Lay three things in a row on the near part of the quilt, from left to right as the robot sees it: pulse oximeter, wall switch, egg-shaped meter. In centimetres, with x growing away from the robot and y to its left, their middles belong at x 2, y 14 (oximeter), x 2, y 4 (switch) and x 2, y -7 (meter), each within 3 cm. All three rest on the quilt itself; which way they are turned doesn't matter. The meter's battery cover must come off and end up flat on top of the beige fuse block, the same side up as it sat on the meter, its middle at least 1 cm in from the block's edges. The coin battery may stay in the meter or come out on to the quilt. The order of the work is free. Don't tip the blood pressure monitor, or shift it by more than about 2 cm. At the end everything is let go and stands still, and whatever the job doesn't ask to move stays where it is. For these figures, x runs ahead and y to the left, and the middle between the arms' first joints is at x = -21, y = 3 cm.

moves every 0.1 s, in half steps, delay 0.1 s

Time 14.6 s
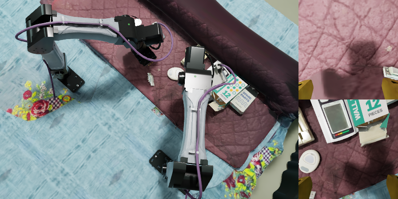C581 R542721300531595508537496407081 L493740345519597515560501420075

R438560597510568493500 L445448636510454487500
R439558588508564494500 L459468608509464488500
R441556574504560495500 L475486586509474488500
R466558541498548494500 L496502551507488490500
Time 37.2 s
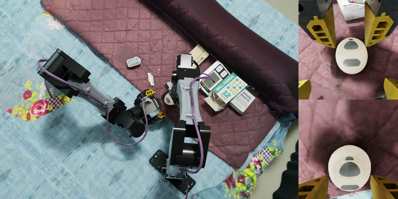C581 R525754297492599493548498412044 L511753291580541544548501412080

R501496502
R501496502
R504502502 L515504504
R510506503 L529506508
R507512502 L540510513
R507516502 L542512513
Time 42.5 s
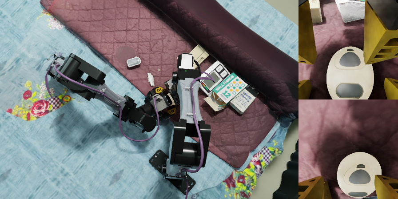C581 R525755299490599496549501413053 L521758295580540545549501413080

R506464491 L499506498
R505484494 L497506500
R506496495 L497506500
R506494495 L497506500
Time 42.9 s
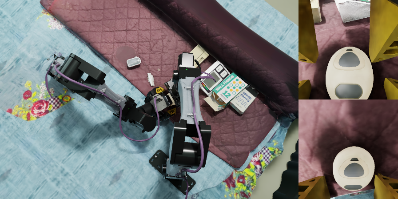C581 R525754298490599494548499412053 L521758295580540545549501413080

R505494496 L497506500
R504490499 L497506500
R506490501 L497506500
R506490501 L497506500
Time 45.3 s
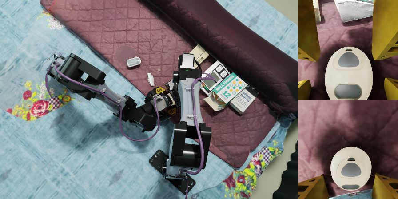C581 R526753298491599494549499413054 L522758295580541545549500413080

L497504502
R500500500500500500495 L497504502
R500500500500500500495 L497504502
R500500500500500500491 L497504502
R499500498500500500493 L497504502
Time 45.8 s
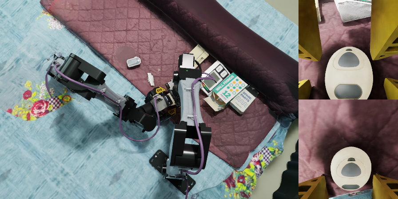C581 R526753298491599494549499413048 L522758295580541545549500413080

L497504502
L497504502
L497504502
L497504502
R500508497 L497504502
R502514496 L498504501
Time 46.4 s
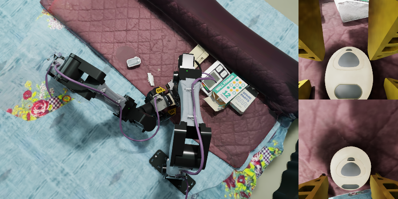C581 R526753297491599494549499413043 L522758295580541545549500413080

R503516498 L497504502
R504516502 L497504502
R505514506 L498504501
R503516508 L498504501
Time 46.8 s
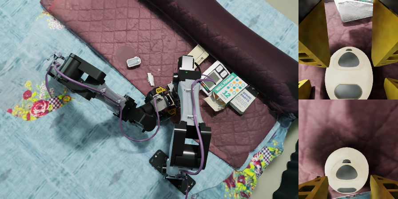C581 R526755296491599493549498413043 L522758295580541545549500413080

R503518508 L498504501
R504520505 L498504501
R502518503 L498504501
R502514503 L498504501
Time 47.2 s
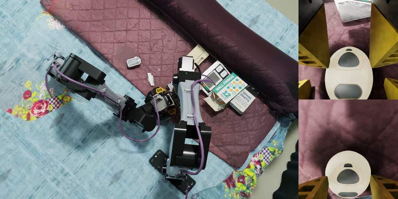C581 R526756296491599495549500413043 L522758295580541545549500413080

R502512503 L497504502
R502512503 L498504501
R502512503 L497504502
R502512503 L498504501
R502512503 L498504501
R502512503 L498504501
R502512503 L498504501
R502512503 L498504501
R502510503 L497504502
R501510502 L498504501
R502510499496502501495 L498504501501500502495
R502510499496502501495 L498504501501500502495
R500510500497500500490 L496504501501500502490
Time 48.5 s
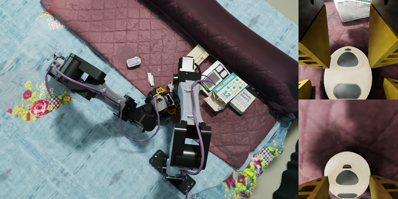C581 R526756296491600495549500413041 L522758295580541544548500412077

R500510500497500500490 L495504504501500502490
R500510500497500500490 L495504504503498500490
R502510499497500500490 L493502508504498502490
R500510497496500501495 L493502508504496502490
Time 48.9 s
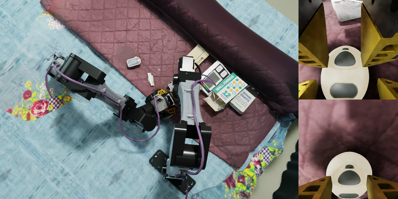C581 R526756297491600495549500413035 L522759294581541542547499412062

R500510497496500501495 L493502508504496502490
R500510497496500501495 L493502508504496502490
R500510497496502501505 L493502508503498500490
R499510498 L494502505503498500490
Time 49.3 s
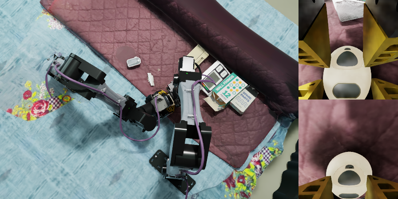C581 R526756297491600495549500413035 L522759295580541543547499412050

R499510498 L494502505504498502495
R500510500 L494502505504498502495
R500510500 L494502505504498502495
R500510500 L494504505504498502505
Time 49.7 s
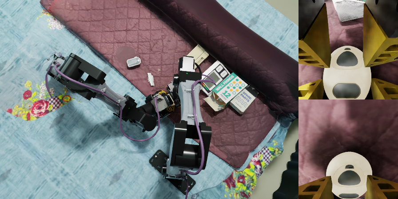C581 R526756297491600495549500413035 L522759295580541543547499412050

R500502500 L494502505
R500494500 L494502505
R498486501 L494502505
R500476503 L494502505
R502462503 L494502505
R505448504 L494502505
R506438505 L494502505
R506432505 L494502505
R502448496 L495502504
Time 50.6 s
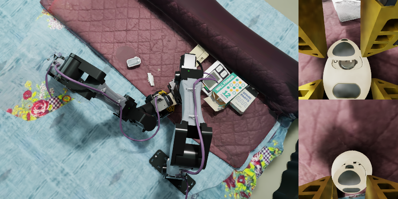C581 R527753299491600496548501412035 L522759295580541543547500412050

R496460485 L495502504
R495468484 L495502504
R496468488 L495502504
R497468490 L495502504
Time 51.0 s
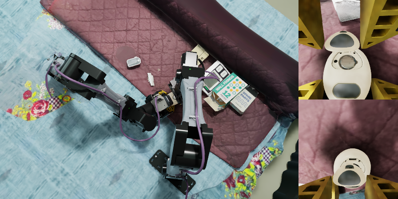C581 R528751299491599495548500412035 L522759295580541543547500412050

R497468492 L495502504
R497468492 L495502504
R497468492 L495502504
R497468492 L495502504
R497468492 L496502505
R497468492 L496502505
R498472494 L496502505
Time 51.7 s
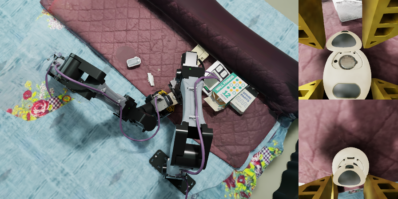C581 R528750298491599494548499412035 L522758295580541543548500412050

R498476494 L498502504
R498482494 L498502504
R498488497 L498502504
R498488497 L498502504
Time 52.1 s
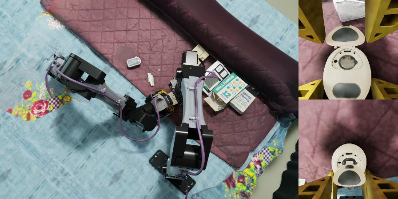C581 R528748298491599493548498412035 L522758295580541543548500412050

R499488498 L497502502
R497488500 L497502502
R497488500
R497488500
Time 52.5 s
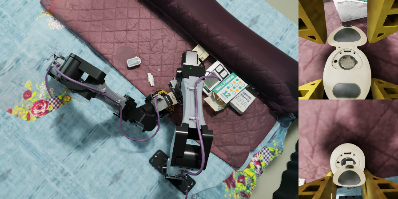C581 R528748298491599493548498412035 L522758295580541544548500412050

R497488500
R497488500
R498490501
R498494501
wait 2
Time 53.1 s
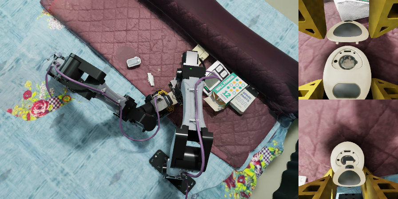C581 R528747298491599494548499412035 L522758295580541544548501412050

hold
R508496517503488498500 L500494500500500500522
R515490534506478495500 L500484500500500500522
R533484568512458489500 L488472491498502501513
R549486588512444486500 L479462478496506501500
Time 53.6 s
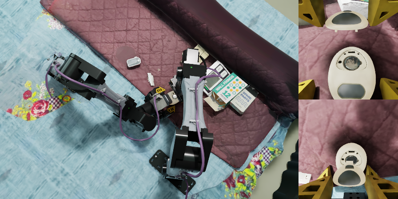C581 R528744301493600498553502415035 L521758296579540547550501414071

R562494606511428482500 L464440475497506502500
R571500612509418478500 L455420464497506500500
R566502605508418477500 L456386465495504496500
R562504599509420478500 L462356473488500491500
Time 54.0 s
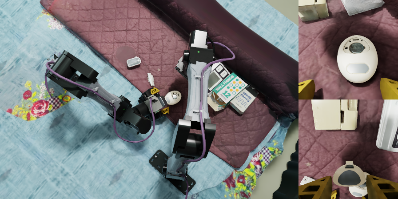C581 R537737320500600510577506437035 L513757294577545546547509412071

R547526580502438483500 L450354523480492493500
R538546567499452488500 L434368565472488499500
R527570552492470493500 L418396594469486508500
R519582546492482496500 L412424606465488516500
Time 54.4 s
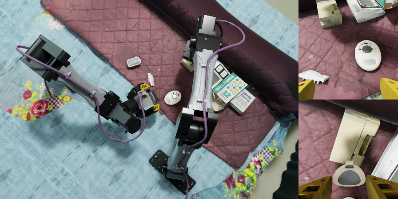C581 R544735333504598517593502462035 L502741299574550546548509413071

R516580535493492498500 L411436604464488519500
R513574528 L408442597464492522500
R512564523 L407442592464494522500
R511562522 L406444591464496522500
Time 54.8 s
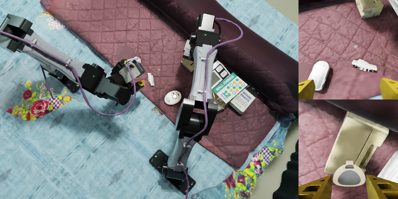C581 R544741336504599513594500467035 L486734320560565547556507418071

R510564520 L406448588467500522500
R509570516 L408450581468504524500
R510572513 L424452562472508519500
R510572513 L444446545473512510500
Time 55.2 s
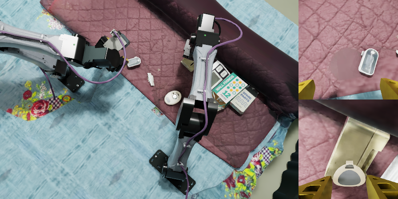C581 R545742337505599515595501467035 L468730339542580543565507424071

R508570511 L472438526479516498500
R509566508 L489434518483518490500
R509562508 L510438503490518483500
R509560508 L524440495494516475500
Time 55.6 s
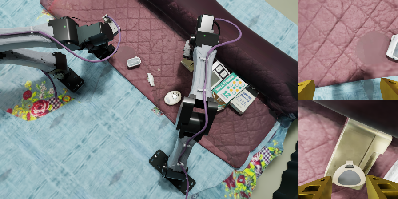C581 R545744337505599515595501467035 L458730347528590535565509425071

R509558508 L533440490498514471500
R509558508 L538438494499510468500
R509558508 L538436497500508467500
R509558508 L539436498500506467500
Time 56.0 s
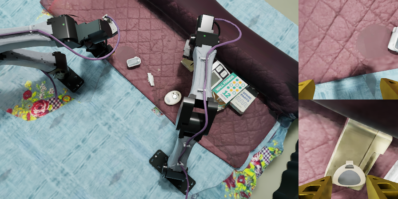C581 R545744337505599515595501467035 L456730346526591531562509422071

R509558508 L539436498502506466500
R509558508 L540436500501506464500
R509558508 L540436500501506464500
R506552505 L540436500501504464500
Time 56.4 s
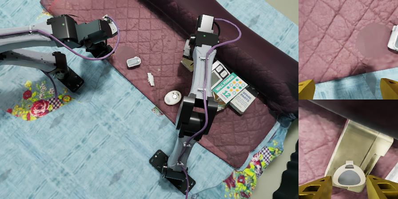C581 R545746338505599515595500468035 L456730346526591531561509421071

R505532504 L542436499502504466500
R505508506 L542436499502504466500
R504508505 L542436499502504466500
R504508505 L542436499502504466500
R504508505 L540436500502504466500
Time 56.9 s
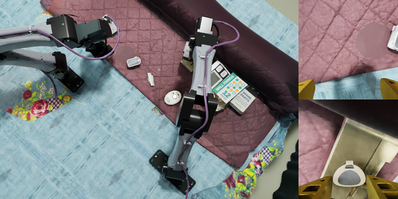C581 R545750337504599513595500468035 L456730346527591531561508421071

R504508505 L537444500502504469500
R504508505 L530462500500504477500
R504508505 L526476501500504483500
R504508505 L526476501501504484500
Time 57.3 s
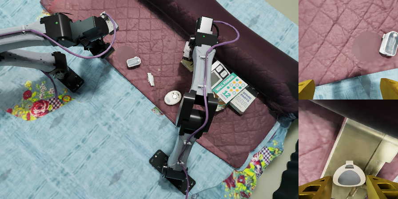C581 R545750337504599513595500468035 L458725346534589531561504421071

R504508505 L524476502501502484500
R504508505 L525476504501502484500
R504508505 L525476504501502484500
R504508505 L525476504501502484500
R504508505 L525476504501502484500
R504508505 L525476504501502484500
R504508505 L522478503502502486500
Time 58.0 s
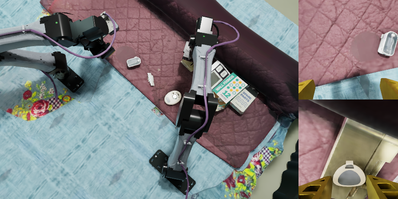C581 R545750337504599513595500468035 L459725346535589530561503420071

R504508505 L520482503503502488500
R504508505 L518482504503500488500
R504508505 L518482504503500488500
R504498505502500499517 L518484504502502489500
R504486505502500499517 L517484502502500489500
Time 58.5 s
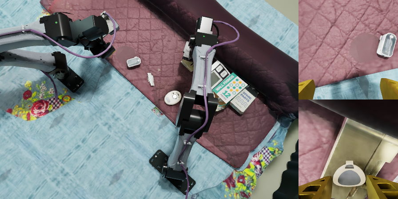C581 R546750337505599513595500468037 L459724346536589530560503420071

R498466501503500500511 L517482502502500489500
R490446497 L517484502502500489500
R488422481 L517484502502500489500
R490396463507500500500 L517484502502500489500
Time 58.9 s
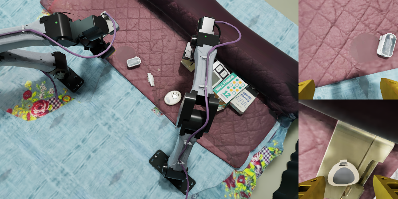C581 R547750337506599512594499467050 L459724346536589530560503420071

R492388416513506498500 L517484502502500489500
R498382374521510494500 L517484502502500489500
R505390346527516492500 L515484504502500489500
R517400355532520489500 L511486502501500492500
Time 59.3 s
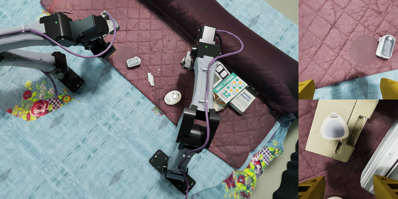C581 R545741321506599511594498466050 L460724346537588530560502420071

R519414368536520488500 L507490500501500494500
R517424372533520488500 L504494499
R514434385532520489500 L503496500
R512438399527518490500 L503496500
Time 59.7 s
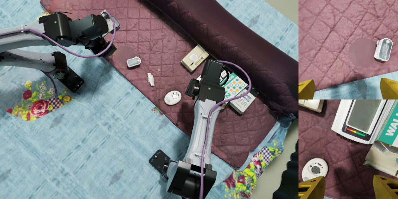C581 R548731295512597522590498457050 L461723346539587531560501420071

R509450426524514492500 L503496500
R506460441518510494500 L503496500
R500474463510504497500 L503496500
R496480478506500498500 L503496500
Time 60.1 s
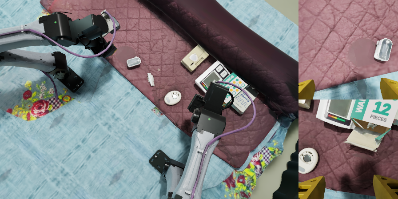C581 R550725283518593531586499450050 L461723346539587531560501420071

R493484488
R492486489
R492486489
R492486489
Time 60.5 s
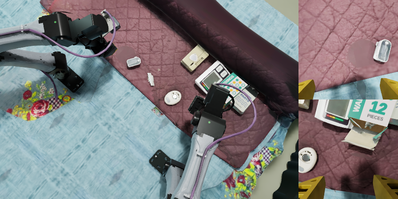C581 R550725283519593531586499450050 L461722346540586531560501420071

R492486489
R492486489
R493486490
R494490492
R495496496
hold
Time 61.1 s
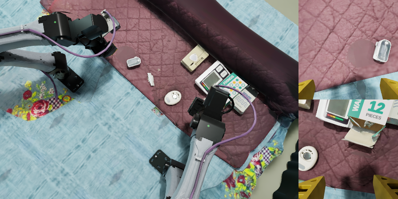C581 R550723281519593532586499450050 L461722346540586531560500420071

hold
hold
hold
hold
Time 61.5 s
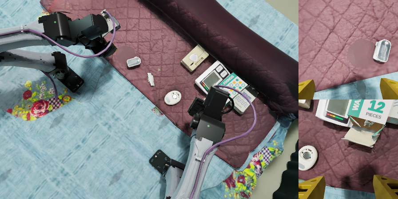C581 R550723281519593532586499450050 L461722346540586531560500420071

hold
hold
hold
hold
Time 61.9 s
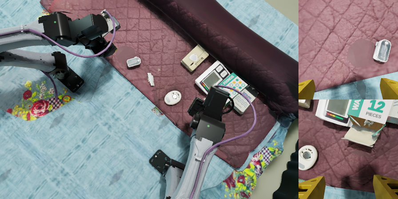C581 R550723281519593532586499450050 L461722346540586531560500420071

hold
hold
hold
hold
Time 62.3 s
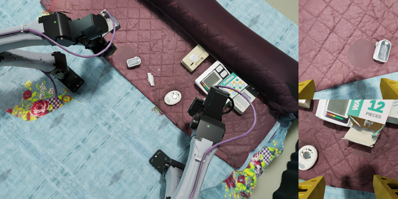C581 R550723281519593532586499450050 L461722346540586531560500420071

done
